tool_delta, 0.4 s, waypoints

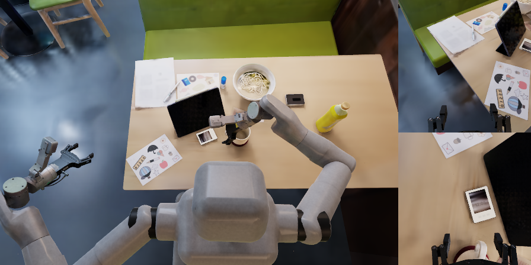R 90 1065 403, -47 88 0, -14 -8 99, 70. L -460 952 289, 43 58 69, 85 -1 -52, 70. Camera 1188, -2 93 36, 100 2 0

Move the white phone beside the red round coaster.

R520526596520485478500
